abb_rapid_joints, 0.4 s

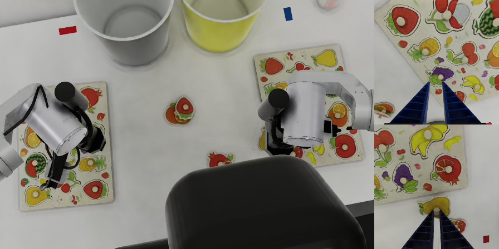R joints -50 -64 68 -123 -59 74 86, 256 -189 64, 0 -2 -100, -97 24 0, 12. L joints -47 60 -57 -106 64 74 -112, 340 219 59, 1 -1 -100, 55 84 0, 25. Camera 104 31 1112, 21 -4 -98, -20 -98 0
T_ROB_R: MoveAbsJ [-50.5,-64.0,67.7,-122.9,-59.0,73.9,86.1], vmax, fine, tool0;
T_ROB_R: g_MoveTo 11.7;
T_ROB_L: MoveAbsJ [-47.3,60.5,-57.4,-105.5,63.5,74.2,-112.5], vmax, fine, tool0;
T_ROB_L: g_MoveTo 24.5;

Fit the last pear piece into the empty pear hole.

T_ROB_R: MoveAbsJ [-50.8,-68.9,65.2,-114.0,-65.5,68.6,57.6], vmax, fine, tool0;
T_ROB_R: g_MoveTo 0.0;
T_ROB_L: MoveAbsJ [-46.8,62.5,-57.7,-108.9,63.7,74.0,-109.7], vmax, fine, tool0;
T_ROB_L: g_MoveTo 24.6;
